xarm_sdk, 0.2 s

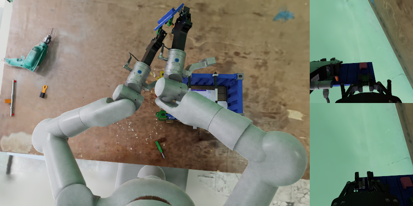R 655 0 396, 100 -2 -5, -3 41 -91, 17. L 602 67 326, 95 -27 -15, -3 41 -91, 11. Camera 265 32 1150, 12 2 -99, 16 -99 0
right.set_servo_cartesian([654.6, 0.1, 395.9, -92.9, 24.0, -92.5])
right.set_gripper_position(210)
left.set_servo_cartesian([602.1, 66.9, 326.1, -99.6, 22.4, -109.4])
left.set_gripper_position(137)

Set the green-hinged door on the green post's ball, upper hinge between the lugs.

right.set_servo_cartesian([654.3, 1.2, 395.7, -92.9, 24.0, -92.0])
right.set_gripper_position(23)
left.set_servo_cartesian([601.8, 66.7, 326.2, -99.5, 22.4, -109.5])
left.set_gripper_position(0)
